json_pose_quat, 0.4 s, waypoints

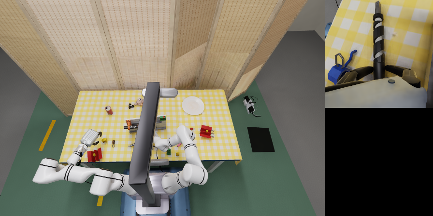R 376 57 15, -33 42 -84, 93 30 -22, 21, tips -7 78 132, -5 123 139, -14 89 85, -32 88 81, -51 93 79. L 330 374 193, 19 -32 -93, 87 -38 31, 32, tips 13 68 134, 16 123 141, 20 86 84, 37 87 77, 56 94 73. Camera -163 -44 1365, 53 -3 -85, -5 -100 1
{"right": {"position": [0.376, 0.057, 0.015], "rotation": [0.271, -0.589, -0.758, -0.065], "gripper": 0.021, "thumb": [-0.007, 0.078, 0.132], "index": [-0.005, 0.123, 0.139], "middle": [-0.014, 0.089, 0.085], "ring": [-0.032, 0.088, 0.081], "little": [-0.051, 0.093, 0.079]}, "left": {"position": [0.330, 0.374, 0.193], "rotation": [0.190, 0.832, 0.521, -0.006], "gripper": 0.032, "thumb": [0.013, 0.068, 0.134], "index": [0.016, 0.123, 0.141], "middle": [0.020, 0.086, 0.084], "ring": [0.037, 0.087, 0.077], "little": [0.056, 0.094, 0.073]}}

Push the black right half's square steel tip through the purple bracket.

{"right": {"position": [0.382, 0.030, 0.040], "rotation": [0.249, -0.595, -0.759, -0.089], "gripper": 0.000, "index": [-0.005, 0.122, 0.139]}, "left": {"gripper": 0.038, "thumb": [0.013, 0.069, 0.134]}}
